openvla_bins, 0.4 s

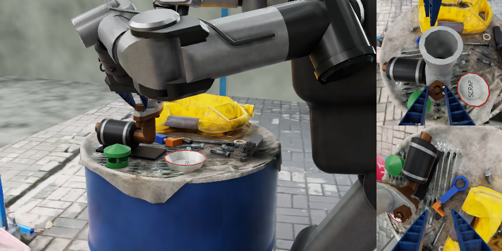R -94 -98 1278, -13 99 5, -7 -6 100, 41. L -125 -53 1112, 16 55 82, 97 8 -24, 26. Camera 430, 0 -96 -29

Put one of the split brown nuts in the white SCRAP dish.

135 115 108 127 27 126 107 165 139 113 150 125 159 40
